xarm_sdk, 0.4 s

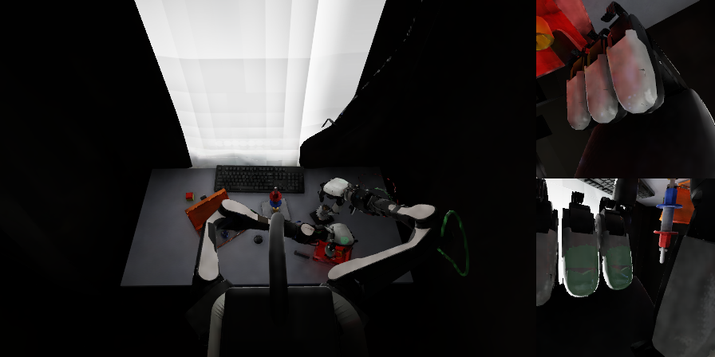R 395 -226 115, -31 60 -74, -89 -46 -1, 48, tips 37 106 77, 40 35 87, 18 74 8, 34 71 -5, 48 69 -18. L 207 -273 38, -60 -27 -75, 40 -92 1, 30, tips 30 -96 89, 32 -43 96, 16 -73 20, 28 -76 2, 48 -71 -4. Camera -169 15 1170, 55 1 -83, 2 -100 0
right.set_servo_cartesian([395.5, -226.2, 115.2, -179.5, 42.1, -62.1])
right.set_gripper_position(425)
right.move_thumb(36.6, 106.1, 77.3)
right.move_index(39.9, 35.5, 86.6)
right.move_middle(17.9, 73.8, 8.2)
right.move_ring(34.2, 71.4, -5.4)
right.move_little(47.8, 69.4, -17.8)
left.set_servo_cartesian([206.6, -273.3, 37.9, 179.4, 41.5, 23.3])
left.set_gripper_position(265)
left.move_thumb(29.5, -95.8, 88.6)
left.move_index(32.4, -42.9, 95.8)
left.move_middle(15.9, -72.8, 20.3)
left.move_ring(28.0, -76.0, 2.2)
left.move_little(47.7, -71.4, -3.9)

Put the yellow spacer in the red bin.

right.set_servo_cartesian([394.3, -224.9, 98.1, -180.1, 41.8, -62.0])
right.set_gripper_position(413)
right.move_index(39.9, 35.5, 86.5)
left.set_servo_cartesian([207.7, -273.0, 39.5, 179.7, 41.2, 23.5])
left.set_gripper_position(373)
left.move_thumb(29.1, -98.4, 89.2)
left.move_index(32.4, -42.8, 95.8)
